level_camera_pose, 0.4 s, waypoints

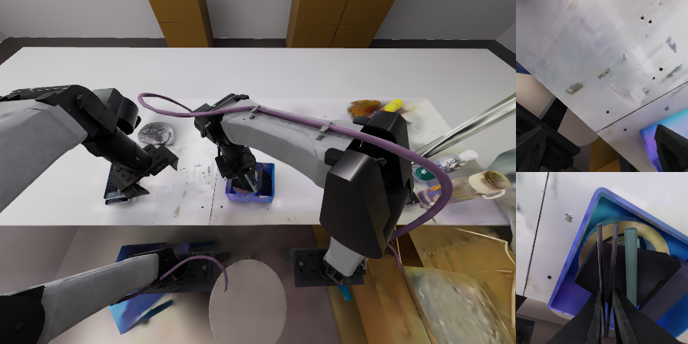R -56 445 211, 0 100 0, 91 0 42, 9. L -274 398 172, -1 100 -1, 62 1 78, 89. Camera 550, 2 90 44, 100 -2 0
R486611303500600500591500542009 L431600293499600499562501578089

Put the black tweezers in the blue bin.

R486616303500600500590500543000 L431600293499600499562501578090
